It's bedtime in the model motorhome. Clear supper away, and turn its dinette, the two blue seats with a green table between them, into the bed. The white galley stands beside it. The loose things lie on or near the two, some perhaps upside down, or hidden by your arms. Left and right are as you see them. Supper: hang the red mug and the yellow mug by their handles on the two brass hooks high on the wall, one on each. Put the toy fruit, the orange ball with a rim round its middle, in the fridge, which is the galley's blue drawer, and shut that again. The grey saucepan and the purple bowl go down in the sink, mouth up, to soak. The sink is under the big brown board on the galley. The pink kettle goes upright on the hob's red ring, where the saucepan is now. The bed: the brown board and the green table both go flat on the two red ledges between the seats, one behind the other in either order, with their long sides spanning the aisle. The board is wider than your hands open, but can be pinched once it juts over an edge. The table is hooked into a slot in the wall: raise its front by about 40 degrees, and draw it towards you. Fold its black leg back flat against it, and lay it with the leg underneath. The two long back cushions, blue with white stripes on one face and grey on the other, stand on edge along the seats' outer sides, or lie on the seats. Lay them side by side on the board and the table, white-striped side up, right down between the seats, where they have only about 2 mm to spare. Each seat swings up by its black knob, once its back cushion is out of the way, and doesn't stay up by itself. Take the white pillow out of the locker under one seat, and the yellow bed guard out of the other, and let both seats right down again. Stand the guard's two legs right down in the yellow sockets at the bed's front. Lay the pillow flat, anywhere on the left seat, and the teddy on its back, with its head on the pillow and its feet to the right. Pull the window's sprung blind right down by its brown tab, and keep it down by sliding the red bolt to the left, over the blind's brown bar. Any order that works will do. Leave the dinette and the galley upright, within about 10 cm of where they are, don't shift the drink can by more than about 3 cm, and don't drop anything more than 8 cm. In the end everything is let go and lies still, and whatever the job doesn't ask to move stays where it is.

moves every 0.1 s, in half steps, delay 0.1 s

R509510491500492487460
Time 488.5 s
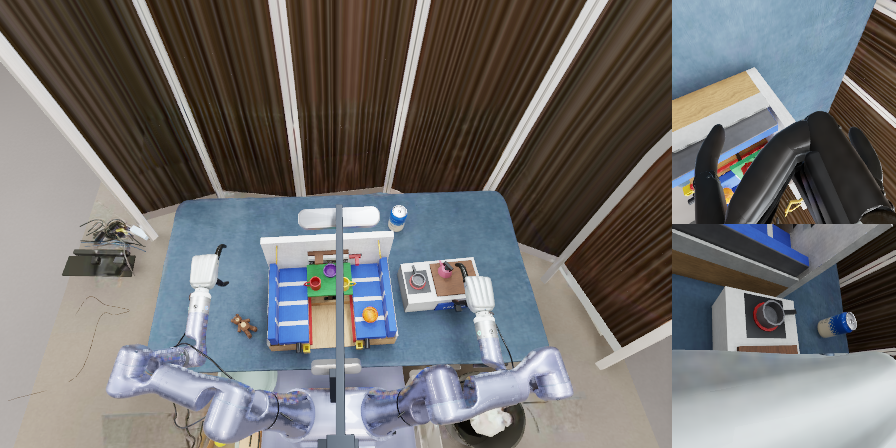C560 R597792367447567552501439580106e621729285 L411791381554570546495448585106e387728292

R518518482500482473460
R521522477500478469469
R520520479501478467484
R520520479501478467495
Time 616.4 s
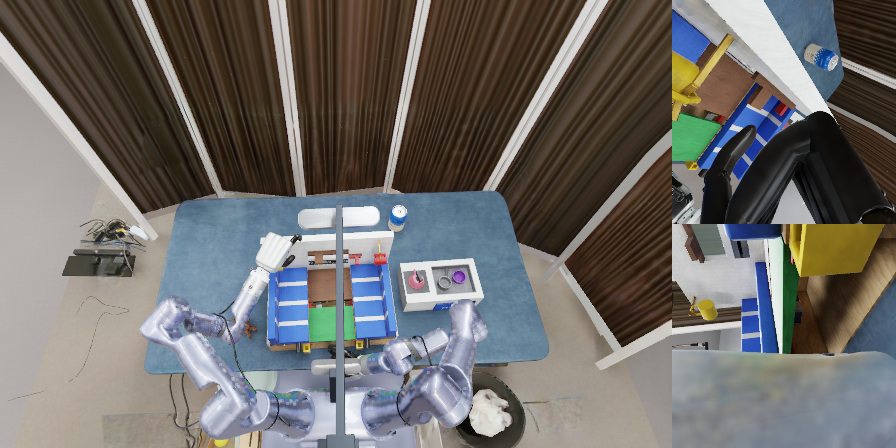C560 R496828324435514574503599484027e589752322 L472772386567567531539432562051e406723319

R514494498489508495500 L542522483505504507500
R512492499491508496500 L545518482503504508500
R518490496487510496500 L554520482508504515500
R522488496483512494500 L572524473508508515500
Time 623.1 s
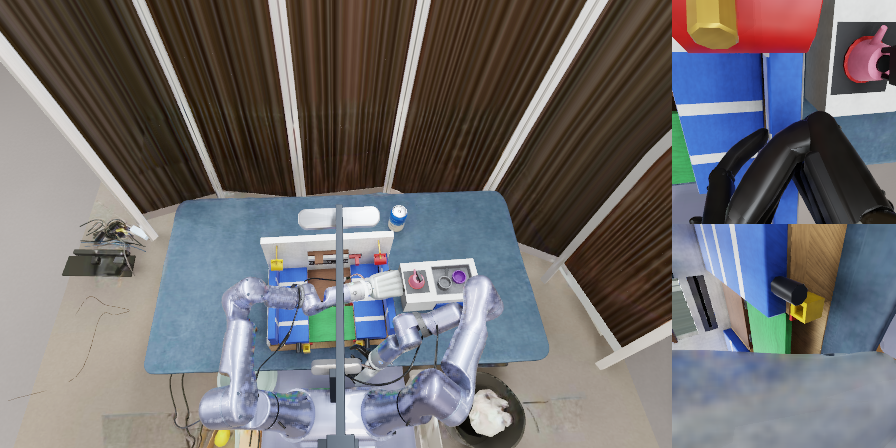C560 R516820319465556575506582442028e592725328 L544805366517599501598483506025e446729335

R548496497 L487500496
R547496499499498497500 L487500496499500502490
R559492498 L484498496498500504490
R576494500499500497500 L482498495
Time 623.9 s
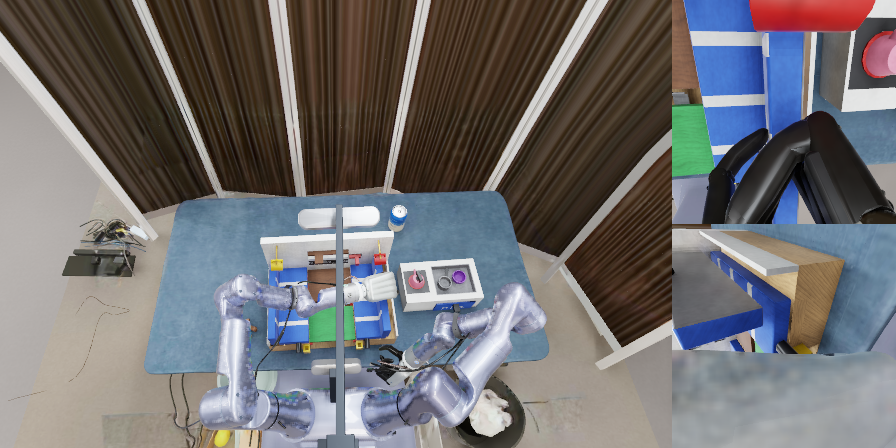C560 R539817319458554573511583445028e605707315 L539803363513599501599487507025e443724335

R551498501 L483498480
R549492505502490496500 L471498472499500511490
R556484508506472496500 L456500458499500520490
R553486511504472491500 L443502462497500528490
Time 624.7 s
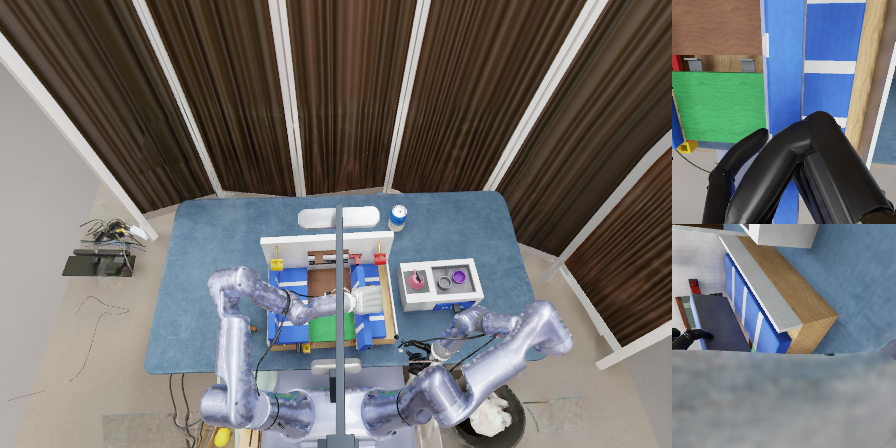C560 R556814321443553563530585456028e610699303 L522804352487599498599513507025e447704332

R505486516510464494500 L434510503498500539490
R504486515510464494500 L441510506497502537490
R502488514510462494500 L447510516499502538490
R502488514511462492500 L451510522499500538490
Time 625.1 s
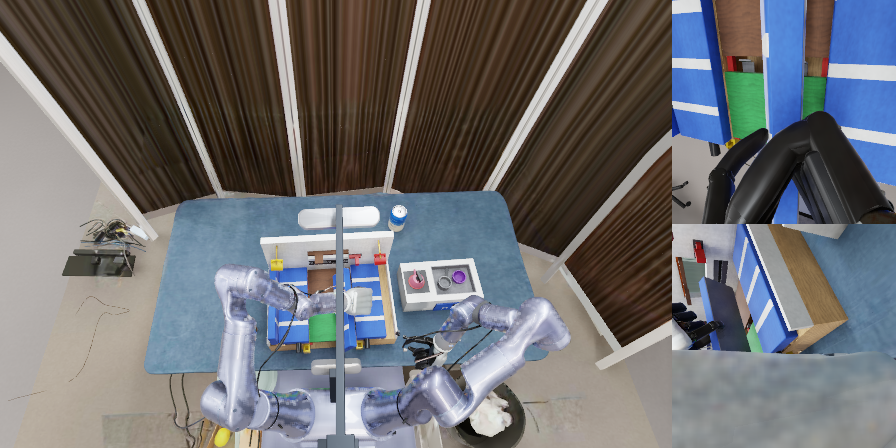C560 R558811323430552549543585471028e609698305 L510806353462593497592538506025e456693328

R502486514509462491500 L458510526499500538490
R501486516508462493500 L460514527498500539490
R501488516510464494500e495500506 L461514528498500539490
R502488514510464494500 L462514526497502537490
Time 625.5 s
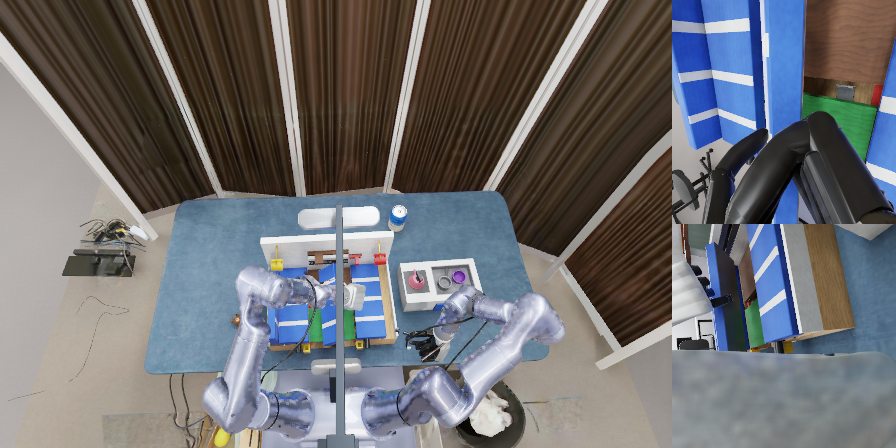C560 R558809326422553533553584490028e606696307 L501808358439579495579561506025e468690323

R499492506506478496500 L477508515498502521490
R498494508504482496500 L479516510499500515490
R498492508504476496500 L479522510499498515490
R497492510506476496500 L479524507499500515490
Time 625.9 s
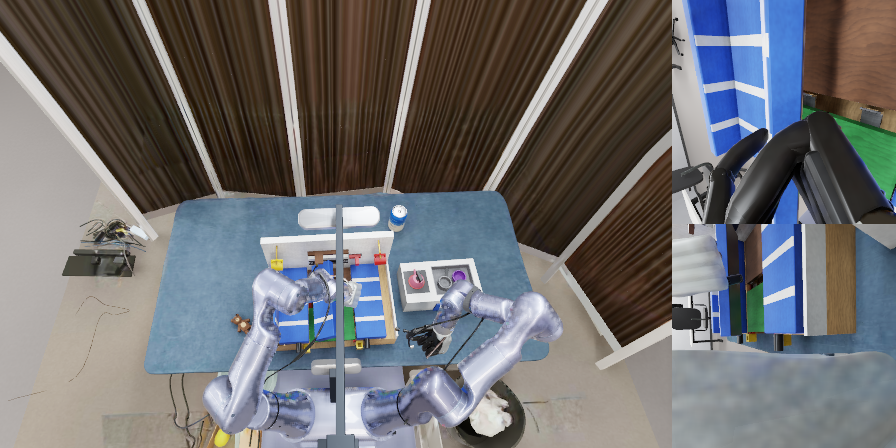C560 R559807328419555521557582504028e605696308 L497811361427568495568573505025e476693321

R497496505504486497500 L486514506500500509490
R498496504504488497500 L490514502
R498496504504486497500 L492514503
R498494504504486497500 L493516501
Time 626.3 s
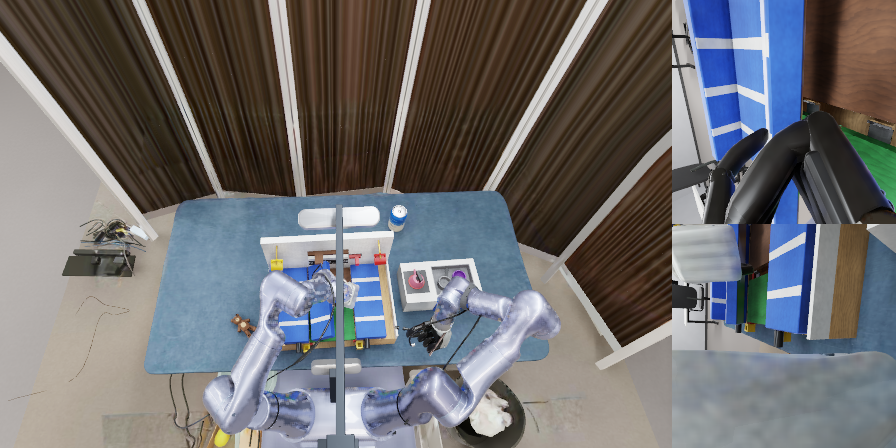C560 R559806329418556513557581512028e604695309 L495814362424565495564576504026e479697321

R499494506503486499500 L492516503
R499494506503486499500 L493516501
R499496506504490497500 L490516502
R498498504504492497500 L493510501
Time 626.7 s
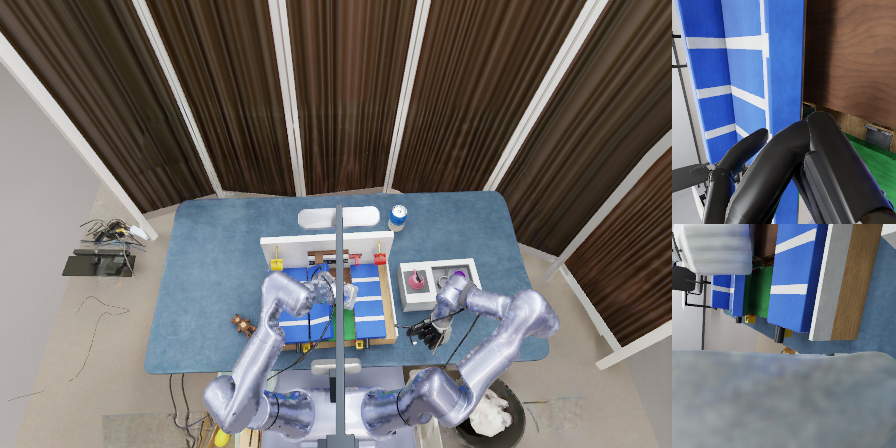C560 R559805330418557507557580519028e604695310 L494817362424565495564576504026e479698322

L495504502
L496502503
L496502503
L496502503
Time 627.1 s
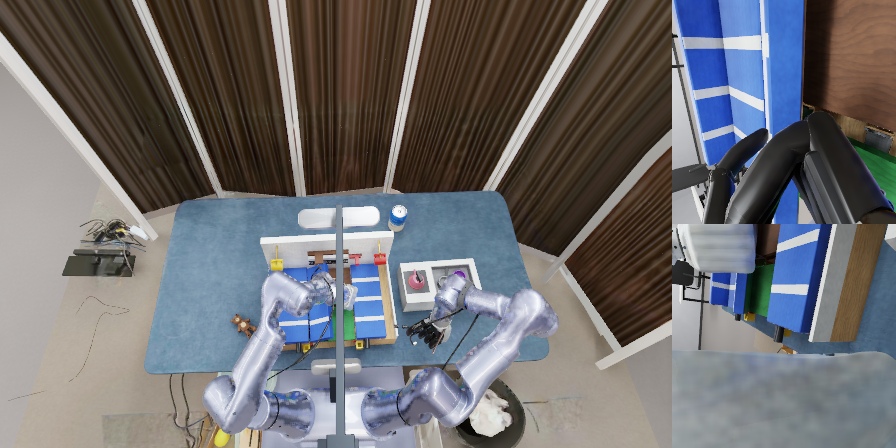C560 R559805330418557506557579521028e603694310 L493818362424565495564576505026e479699322

L497500501
L496500500
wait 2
L498500499499500502522
L498500499499500502522
L498500499500500500513
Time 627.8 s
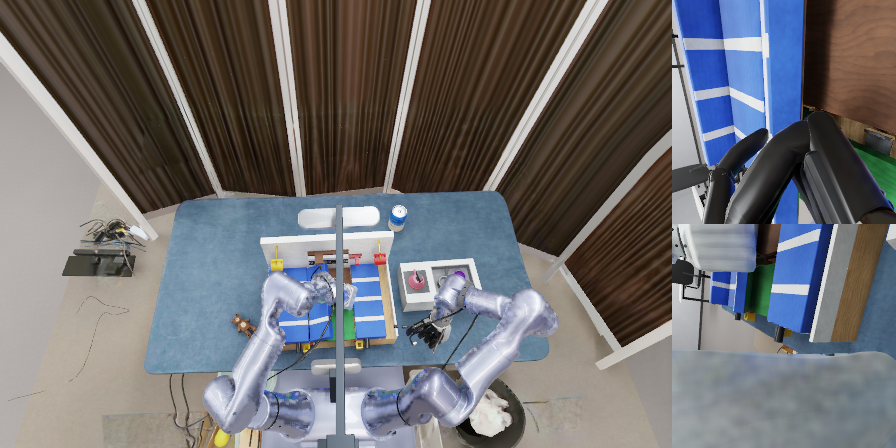C560 R559805330418557505557579521028e603694310 L493818362423564495564577504029e479699322

L502500501500500500505
hold
hold
hold
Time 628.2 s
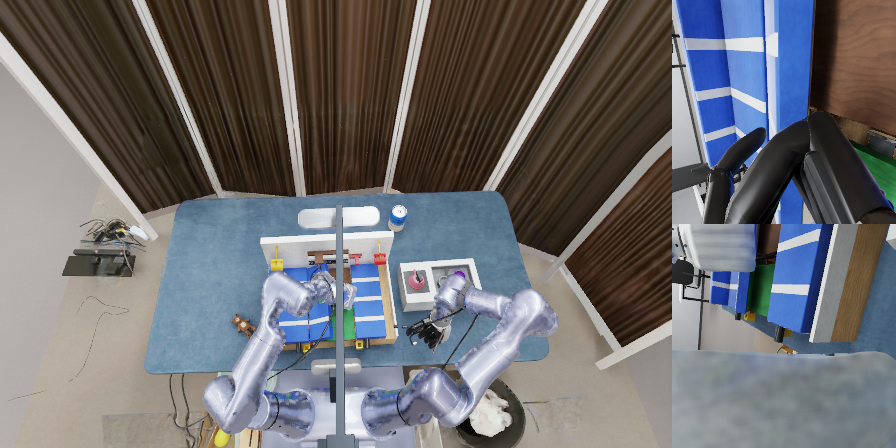C560 R559805330418557505557579521028e603694310 L493818362423564495564577504034e479699322

L525482499501504498511
L547464499500508496511
L529454492501520489506
L492454485502530487500
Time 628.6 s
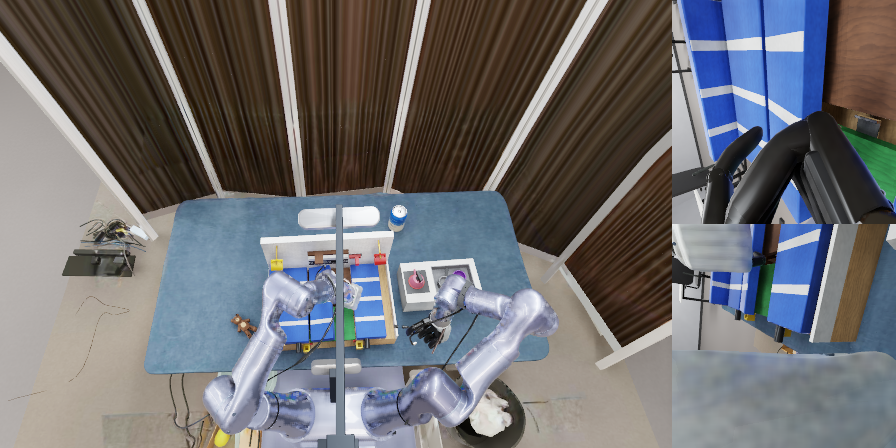C560 R559805330418557505557579521028e603694310 L498814362424565499565576501041e477696321

L468458475500532487500
L471458477499532484500
L469460478499530484500
L469460478499530484500
